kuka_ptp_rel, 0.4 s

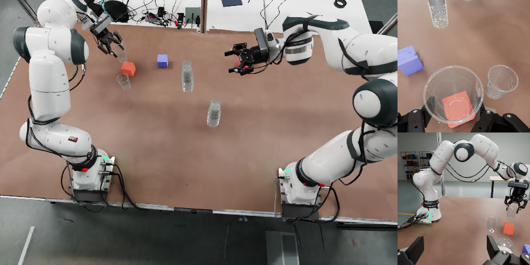R joints 40 -3 -19 -133 87 106 -130, 397 -106 369, -20 96 -21, 98 21 0, 90. L joints -11 42 26 -83 -46 87 144, 610 481 157, -32 -59 -74, -88 47 1, 62. Camera -266 -20 1124, 39 1 -92, 7 -100 1

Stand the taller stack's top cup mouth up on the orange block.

R: PTP_REL {A1 -0.13, A2 0.00, A3 0.18, A4 0.00, A5 0.00, A6 0.05, A7 0.00}
L: PTP_REL {A1 -0.63, A2 0.34, A3 -0.54, A4 -1.80, A5 -0.41, A6 2.05, A7 0.69}
L: GRIP(62.5)
